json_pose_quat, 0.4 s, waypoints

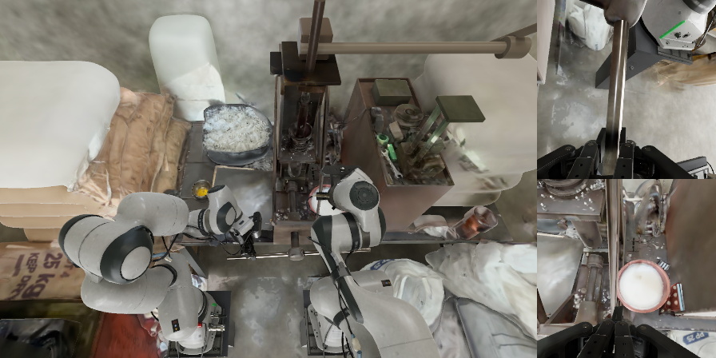R 319 -241 388, 49 -1 -87, -1 -100 0, 1. L 190 45 118, -44 -36 -83, -89 4 45, 21. Camera -171 -8 1266, 54 -1 -84, -1 -100 0
{"right": {"position": [0.319, -0.241, 0.388], "rotation": [0.002, 0.967, -0.004, 0.254], "gripper": 0.001}, "left": {"position": [0.190, 0.045, 0.118], "rotation": [0.292, 0.691, -0.660, -0.036], "gripper": 0.021}}

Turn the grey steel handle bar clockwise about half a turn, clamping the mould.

{"right": {"gripper": 0.000}, "left": {"position": [0.181, 0.038, 0.152], "rotation": [0.424, 0.712, -0.545, -0.128], "gripper": 0.000}}
